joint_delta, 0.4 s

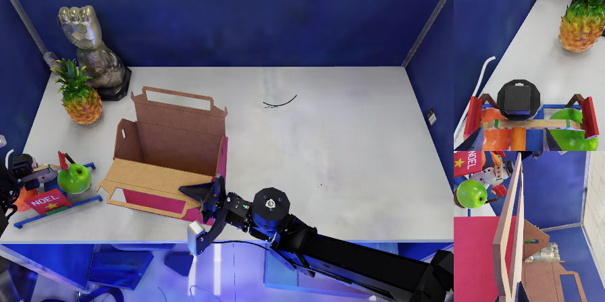R joints 45 87 42 44 -17 -79, 296 57 226, 47 88 -6, 21 -5 98, 3. L joints 17 70 57 -20 -1 -1, 372 419 211, 77 24 -59, 30 -95 1, 42. Camera 4 -4 846, 52 -4 -85, -7 -100 0

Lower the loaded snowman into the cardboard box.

R569503433591572436497 L500500500500500500501
